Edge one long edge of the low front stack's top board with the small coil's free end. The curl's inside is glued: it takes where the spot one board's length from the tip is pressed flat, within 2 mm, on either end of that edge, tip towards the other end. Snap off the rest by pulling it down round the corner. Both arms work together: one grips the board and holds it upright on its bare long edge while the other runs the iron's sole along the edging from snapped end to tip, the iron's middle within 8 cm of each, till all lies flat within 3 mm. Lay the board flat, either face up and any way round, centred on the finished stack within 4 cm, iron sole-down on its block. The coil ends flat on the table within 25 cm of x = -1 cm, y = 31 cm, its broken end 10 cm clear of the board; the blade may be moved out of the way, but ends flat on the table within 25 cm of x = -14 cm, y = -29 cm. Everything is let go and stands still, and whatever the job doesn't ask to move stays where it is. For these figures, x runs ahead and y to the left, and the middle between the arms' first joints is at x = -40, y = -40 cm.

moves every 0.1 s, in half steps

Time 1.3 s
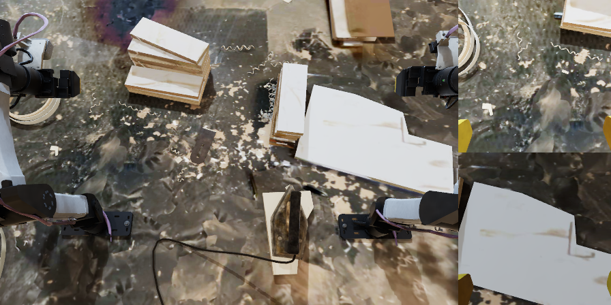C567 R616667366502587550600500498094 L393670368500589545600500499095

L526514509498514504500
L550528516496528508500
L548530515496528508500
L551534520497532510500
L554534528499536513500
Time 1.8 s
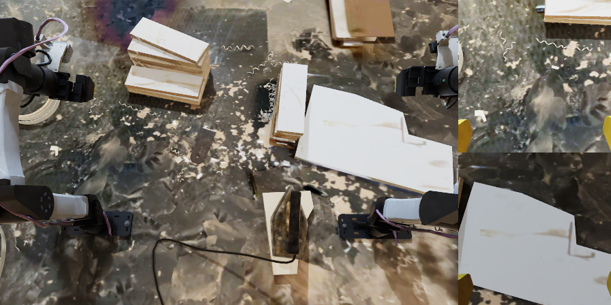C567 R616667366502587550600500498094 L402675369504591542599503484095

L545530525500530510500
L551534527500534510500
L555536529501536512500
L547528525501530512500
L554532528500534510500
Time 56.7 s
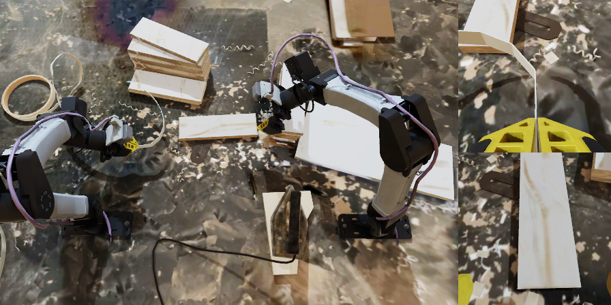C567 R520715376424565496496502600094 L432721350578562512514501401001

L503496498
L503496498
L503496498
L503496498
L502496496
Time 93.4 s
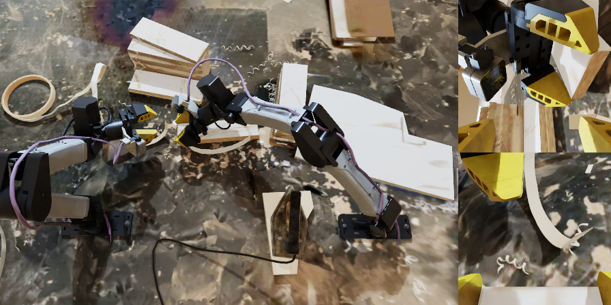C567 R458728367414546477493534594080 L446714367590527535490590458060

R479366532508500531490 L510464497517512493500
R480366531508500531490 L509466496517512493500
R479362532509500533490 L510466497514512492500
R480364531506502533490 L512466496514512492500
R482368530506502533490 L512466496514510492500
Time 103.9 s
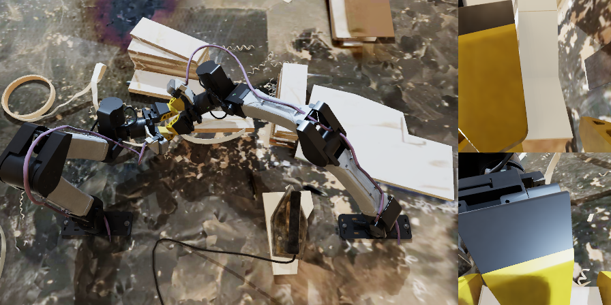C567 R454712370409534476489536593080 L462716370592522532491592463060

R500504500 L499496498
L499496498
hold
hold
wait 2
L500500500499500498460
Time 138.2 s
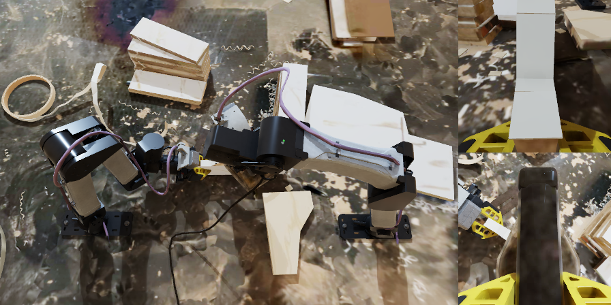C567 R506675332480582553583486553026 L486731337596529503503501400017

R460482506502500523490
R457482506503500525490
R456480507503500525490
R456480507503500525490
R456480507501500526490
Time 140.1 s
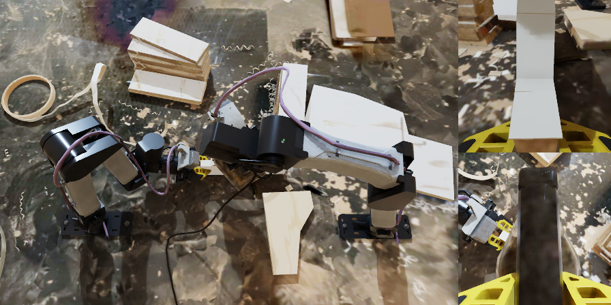C567 R501673333473580554585493553026 L486731337596529503503501400017

R472486502502500516490
R478488501502500513490
R481488501501500512490
R481488501501500512490
R481488501501500512490
R481488501501500512490
R481488501501500512490
R481490501501500512490
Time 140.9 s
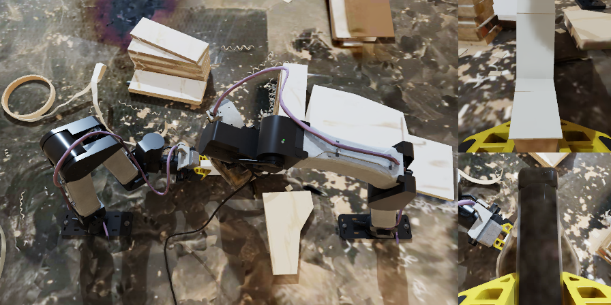C567 R499673333470579554585496553026 L486731337596529503503501400017

R486490500501500509490
R490492500502500506490
R496496501
R496496501
R496496501
R496496501
R496496501
R496496501
R496496501
R496496501
R496496501
R496496501
R496510501
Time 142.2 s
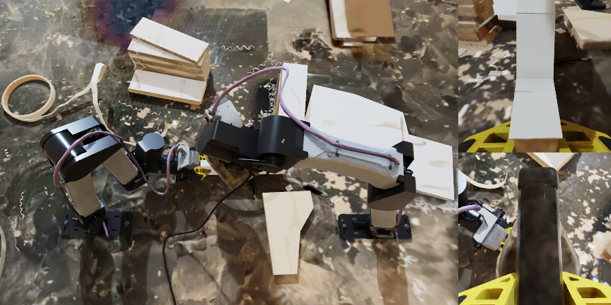C567 R498672334468578554585497553026 L486731337596529503503501400017

R497524500
R498538501
R506540501
R510524500500500507490
R510510500501500512490
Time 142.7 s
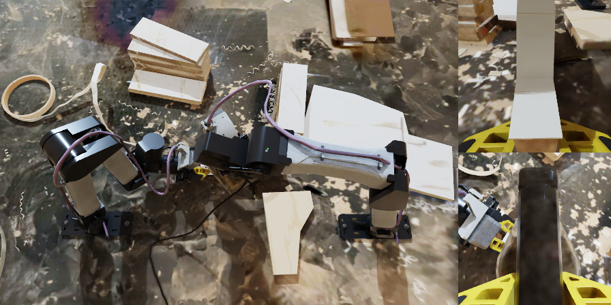C567 R497685334472580554585494553026 L486731337596529503503501400017

R508502501500500514490
R507502503502500513490
R506508501501500512490
R504514499500500507490
R503514498499500506490
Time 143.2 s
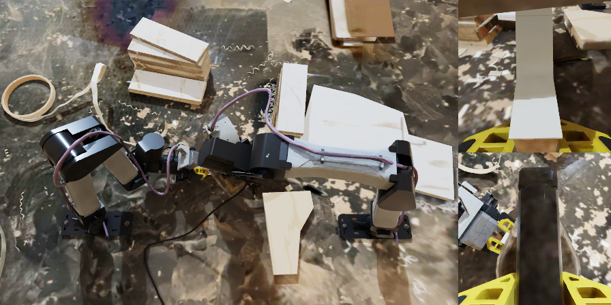C567 R497690334470579554585496553026 L486731337596529503503501400017

R502512499
R500512497
R502516496498498501490
R504520495
R503522493
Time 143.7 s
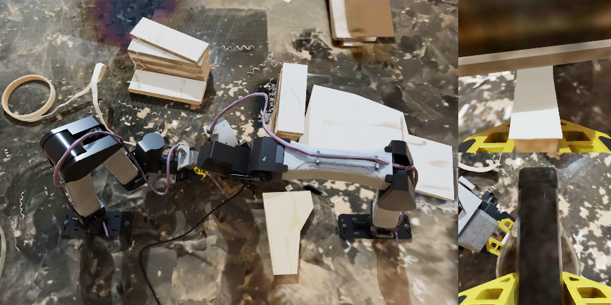C567 R496694334469578554585497553026 L486731337596529503503501400017

R503528493
R501528492496498498490
R501520492
R501520492
R501526492
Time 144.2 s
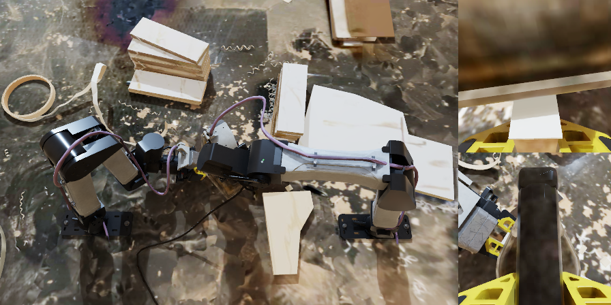C567 R495697334468578554585498553026 L486731337596529503503501400017

R501530492
R504534492497498495490
R503536490495498493490
R503538490495498493490
R503534490495498493490
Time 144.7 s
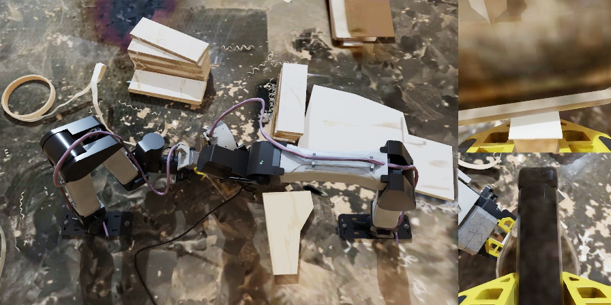C567 R495698334468578554585499553026 L486731337596529503503501400017

R505532489495498493490
R506530491495498493490
R506530491495498493490
R506530491495498493490
R506528491495498493490
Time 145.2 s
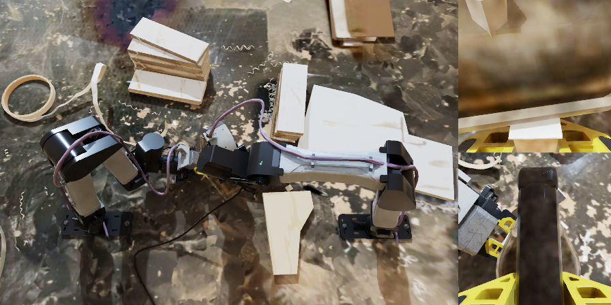C567 R494699334467578554585499553026 L486731337596529503503501400017

R506528491495498493490
R507526490495498493490
R506526491495498493490
R507526490494498492490
R507526490495498493490
R507526490495498493490
R507526490495498493490
R507526490494498492490
R507526490494498492490
R507526490496498491490
R507526490496498491490
R516524491494498492490
R527524493496498491490
R536524492497498492490
R547522491496498491490
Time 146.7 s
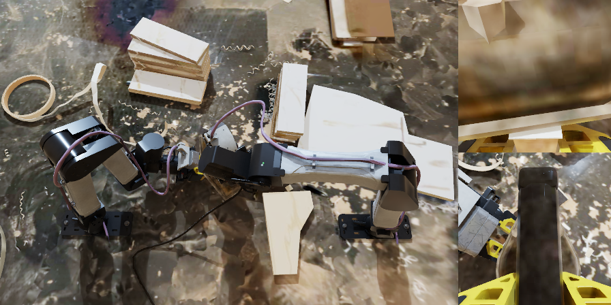C567 R495699334465576554585501553026 L486731337596529503503501400017

R555522491495498489490
R557520491494498487490
R557520494494500487490
R557518494494500487490
R563520495494500487490
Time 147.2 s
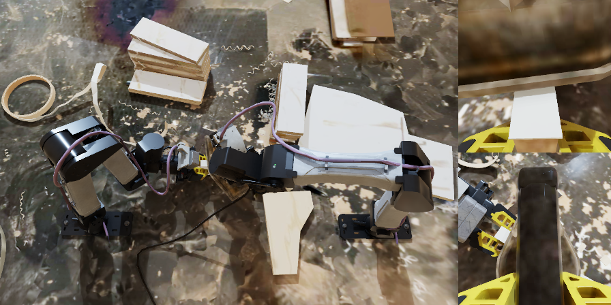C567 R499699333464576554584501554026 L486731337596529503503501400017

R569522497494500485490
R575524498494500485490
R576524500493500483490
R575522498494500485490
R571518496494500487490
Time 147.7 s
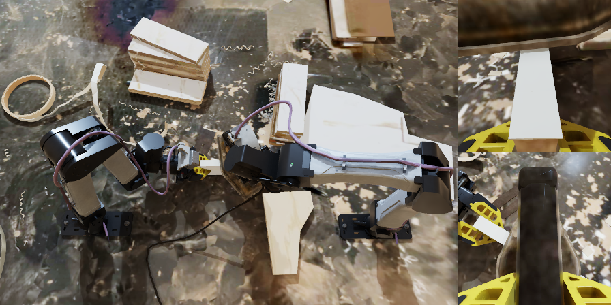C567 R508699334465576554585500553026 L486731337596529503503501400017

R569520493494498487490
R566520493495498489490
R563518492495498489490
R561518493495498489490
R560518494495498489490
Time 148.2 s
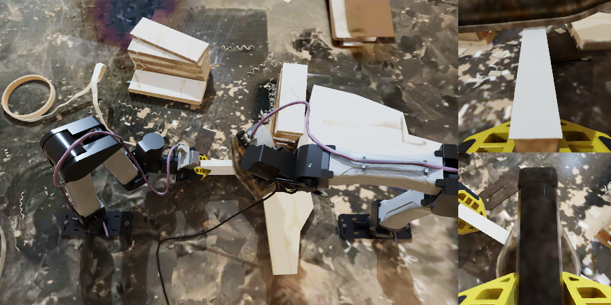C567 R516699334466577554585500553026 L486731337596529503503501400017

R563518495495498489490
R563518495493498490490
R561518493493498490490
R559518493495498489490
R559518493495496489490
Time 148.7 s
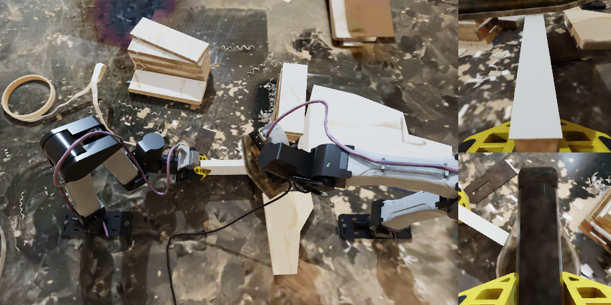C567 R526700335466577554585500552026 L486731337596529503503501400017

R559518493495496489490
R561518493495496489490
R557518491495496489490
R550518491495496489490
R543518492495496489490
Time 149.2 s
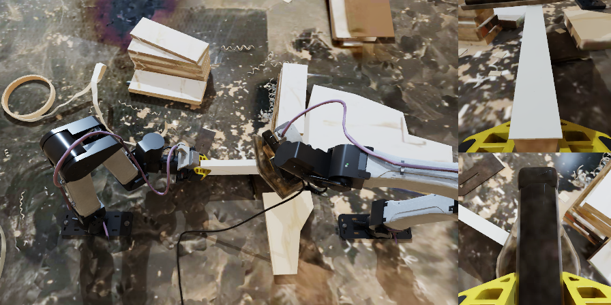C567 R534699335467577554585500552026 L486731337596529503503501400017

R531518492496496491490
R529518492496496491490
R530518491496496491490
R531518492494496492490
R534518493494498492490
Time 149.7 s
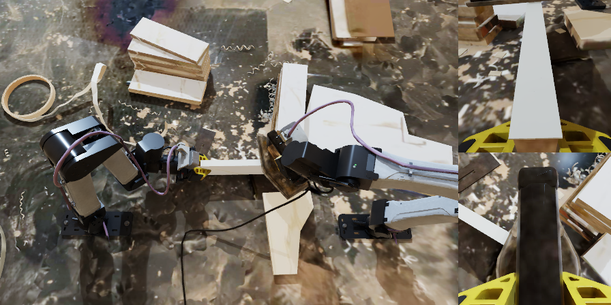C567 R537700335466577554585500552026 L486731337596529503503501400017

R530518494495498489490
R524518493495496489490
R517518493496496491490
R517518493496496491490
R516518491494496492490
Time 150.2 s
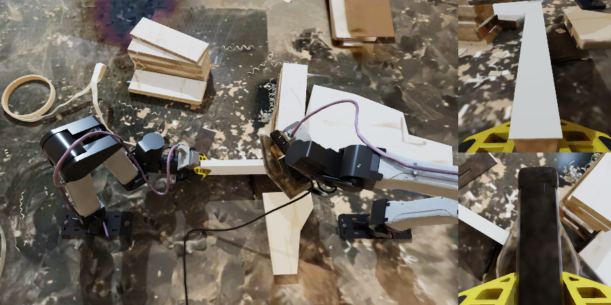C567 R539699335467577554585500552026 L486731337596529503503501400017

R514518492494498492490
R514518492494498492490
R514518492496498491490
R514518492494498492490
R514518492494498492490
R514518492496498491490
R514518492496498491490
R514518492494498492490
R514518492494498492490
R514518492496498491490
R514518492496498491490
R513510494494498492490
R513504494495498493490
R511496495495498493490
R511490495497498492490
R509482496497498495490
R508476497
R503472498
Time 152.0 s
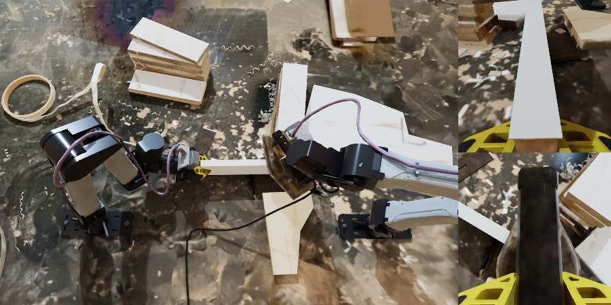C567 R540699334468578553585498552026 L486731337596529503503501400017

R497466500
R494462502501498504490
R492460503
R492462503
R494462502
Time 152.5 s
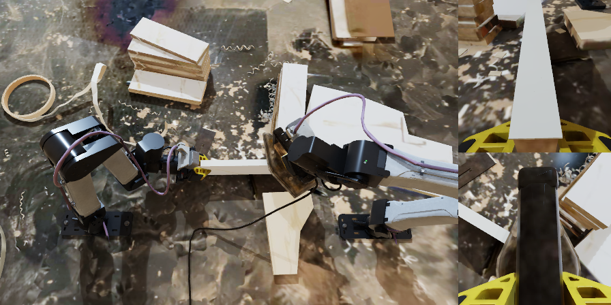C567 R540695334468578554585499553026 L486731337596529503503501400017

R492462503
R492464503502500503490
R494470495
R494478487
R495480476500502500490
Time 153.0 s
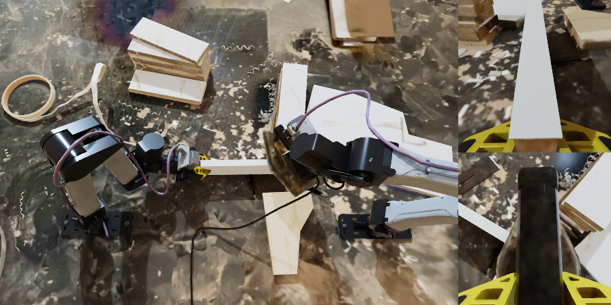C567 R540691333467578553585499553026 L486731337596529503503501400017

R495480469501504502490
R496478463502508503490
R497482465504512502490
R502486472506514501490
R504488478506514498490
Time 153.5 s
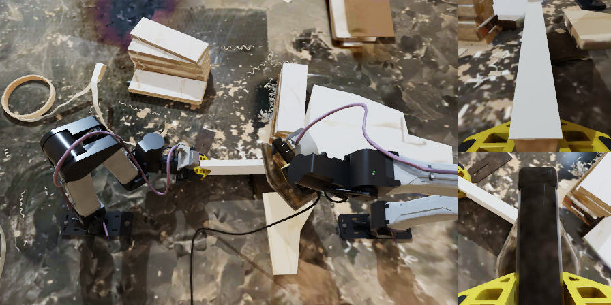C567 R539690325466579551584501554026 L486731337596529503503501400017

R506492484506514498490
R507492485508514497490
R508492487508514497490
R508490487508514497490
R507490490509514496490
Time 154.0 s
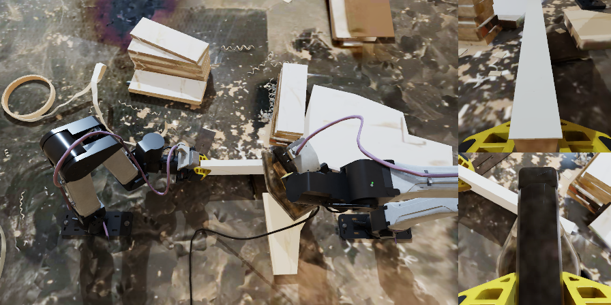C567 R539691319467579551586503551026 L486731337596529503503501400017

R509490491509512496490
R510492493511512495490
R511492495511512495490
R512492496513512494490
R513492498513510494490
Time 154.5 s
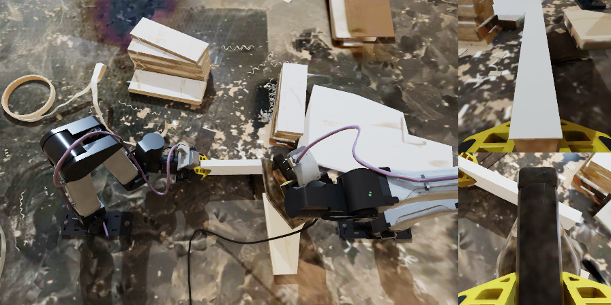C567 R538691313467579551587504549026 L486731337596529503503501400017

R513492501513510494490
R514492502514510492490
R514492502514510492490
R514490502514510492490
R513490505514510492490
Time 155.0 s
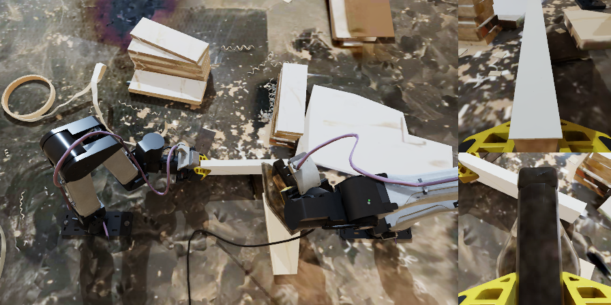C567 R538692310467580551588506547026 L486731337596529503503501400017

R515490507516508491490
R516490508516508491490
R517492510517508490490
R516490513516508488490
R516490513516508488490
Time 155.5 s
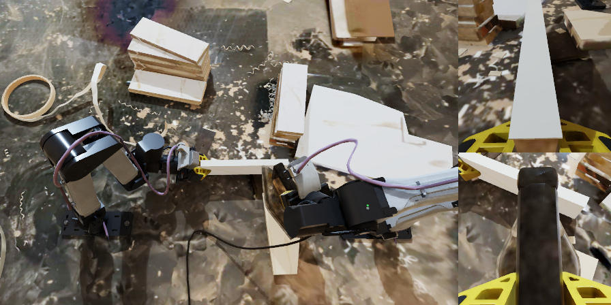C567 R538692308468580551589506546026 L486731337596529503503501400017

R518490514517506490490
R518490514517506490490
R518492514517506490490
R519492516518506487490
R518492519518504487490
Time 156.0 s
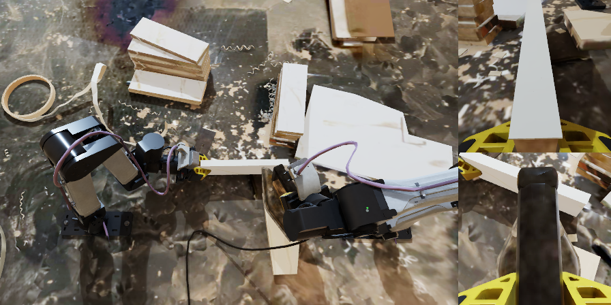C567 R537692307468580551589507545026 L486731337596529503503501400017

R518490519518504487490
R518490519519504489490
R518490519519504489490
R518490522519504489490
R518490522518504487490
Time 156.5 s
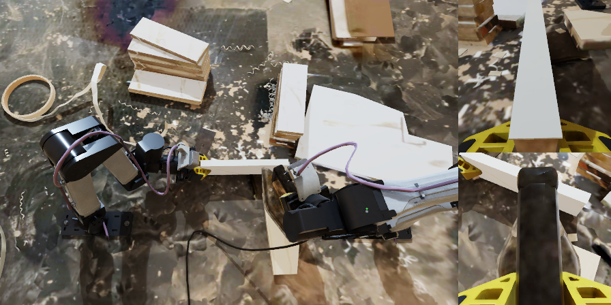C567 R537692306468580551589507545026 L486731337596529503503501400017

R518490522518504487490
R518490522518504487490
R518490522518504487490
R518490522518504487490
R518492522517504490490
R518494519516504491490
R516496513511502492490
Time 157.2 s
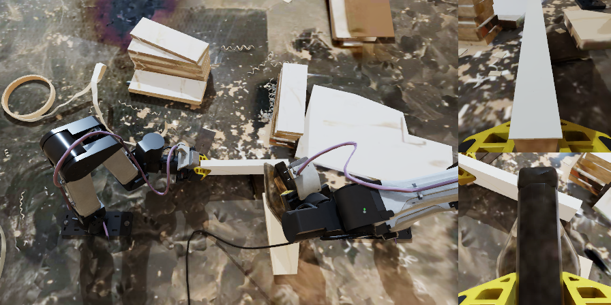C567 R538691308471578555590503544026 L486731337596529503503501400017

R513498508508502494490
R512498506505500494490
R509498506507500495490
R510498507507500495490
R510498507507500495490
R510498507507500495490
R510498507505500494490
R510498507507500495490
R509498506507500495490
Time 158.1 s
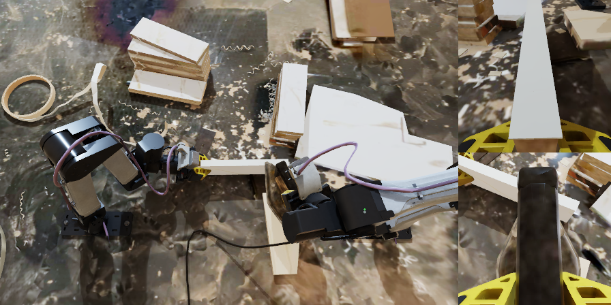C567 R539691308471578556590502544026 L486731337596529503503501400017

R509498506507500495490
R509500506505500494490
R509500506504500495490
R508502501504502495490
R509502499504502495490
R509506496504504495490 L500496500
R509506491505506497490 L500492500
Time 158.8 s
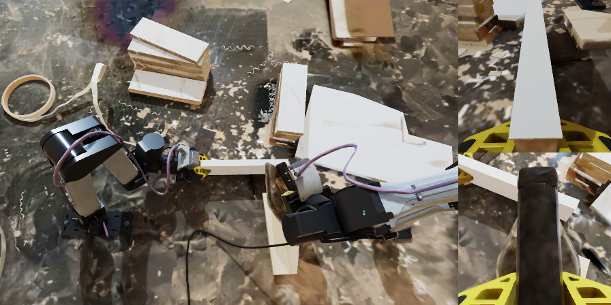C567 R539691307472578556590501543026 L486731337596529503503501400017

R510508490505508497490 L500488500
R512508489505508497490 L500484500
R515510490505510497490 L500484500
R516510488505512494490 L500486500
R517510490505512494490 L499488498
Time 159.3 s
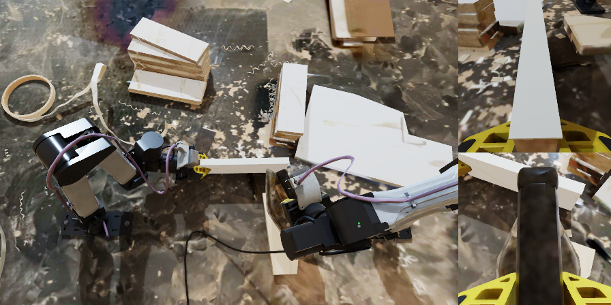C567 R538693303473578557592503540026 L486729337596528504503502400017

R517510493507512493490 L500488500
R519510496508512494490 L500484500
R520508498507512493490 L501482502
R523508498509512491490 L502470506
R524508500509512491490 L504460512
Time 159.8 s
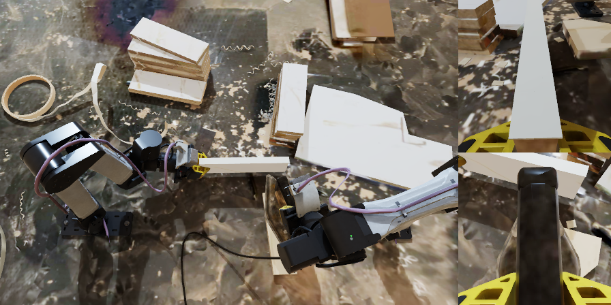C567 R538695299475578557594505534026 L485725337596529504503502400017

R526508501510510490490 L507450517
R528510502509512489490 L507448520
R528510505511512487490 L507452520
R530510504511512487490 L504456517
R531510505510512486490 L508454519488500504490
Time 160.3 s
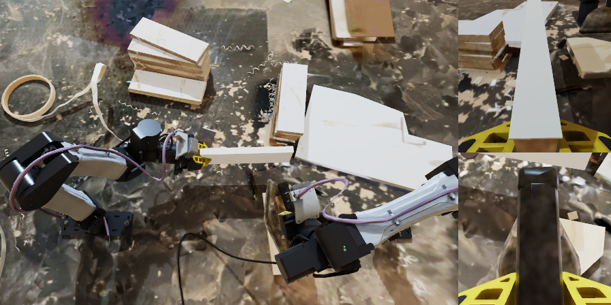C567 R537697296477578558596506528026 L487715340596527504504503400017

R533510506510512486490 L511450522483498500490
R533510508511512485490 L518456522469496498490
R536512509510512483490 L522464521457494494490
R536512509510510483490 L526474519445494492490
R538512512510510483490 L529484521441492490490
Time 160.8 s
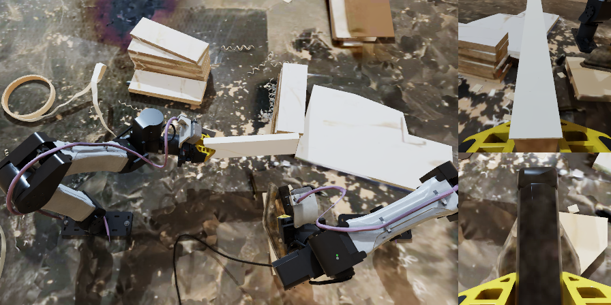C567 R537700294480578559597508522026 L490709343597526502506483402017

R538512512511508480490 L529486524440490488490
R539514514511508480490 L533476526444490486490
R539516514511506477490 L535462529447490484490
R542516514511504477490 L538456529449490480490
R542516514511504477490 L538456529449490480490
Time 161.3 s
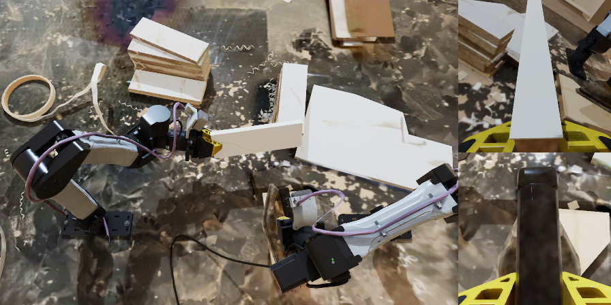C567 R537701293481578560598509519026 L495709347598522500512448416017

R543518516511504477490 L537460528447490481490
R542520517511502477490 L535460529447490481490
R542522517510502476490 L536458531449490480490
R543524519510502476490 L538456532450490482490
R546526519511502475490 L538456532450490482490
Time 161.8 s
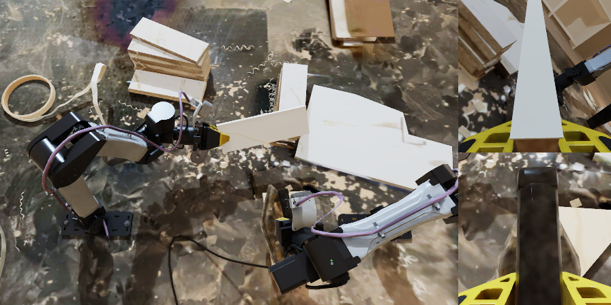C567 R536702293481578560598511518026 L500707351599515501512421440017

R547528521511502475490 L541458537450490482490
R548528520511502475490 L543460543448488483490
R546528519511502475490 L551466557448486483490
R546528519511502475490 L555466571448484483490
R546526519511500475490 L560472580457486484490
